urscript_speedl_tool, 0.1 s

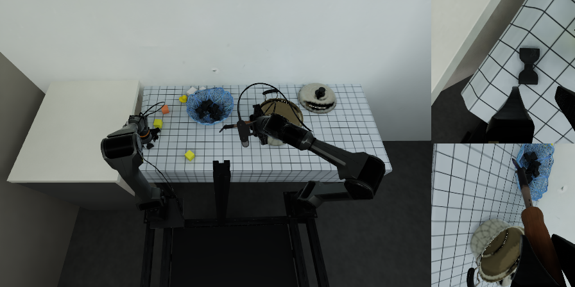R 130 732 458, -17 81 56, -23 -59 77, 30. L -344 946 494, -14 98 16, 81 1 59, 50. Camera 1008, -2 89 46, 100 2 0

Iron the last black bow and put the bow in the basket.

speedl(in_tool([0.000, 0.000, 0.000, 0.00, 0.00, 0.00]), a=5) # right
rq_move(255) # right
speedl(in_tool([-0.003, -0.001, 0.066, 0.00, 0.00, 0.00]), a=5) # left
rq_move(124) # left
